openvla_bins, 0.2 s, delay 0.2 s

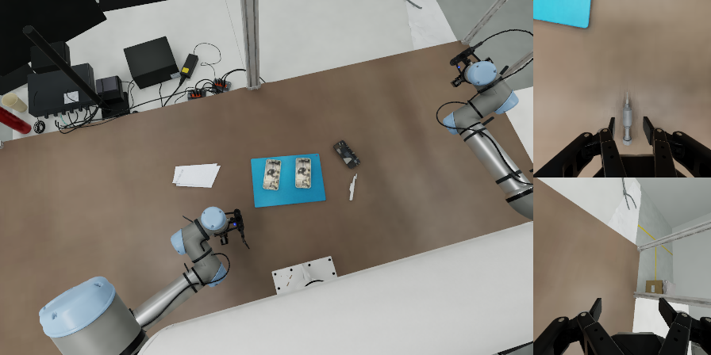R 856 -446 1264, 44 -32 84, 68 -49 -55, 88. L -184 226 1281, -1 29 96, 26 92 -28, 48. Camera 1337, 1 -29 -96

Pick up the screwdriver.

128 128 128 128 128 128 255 129 128 131 128 128 128 93
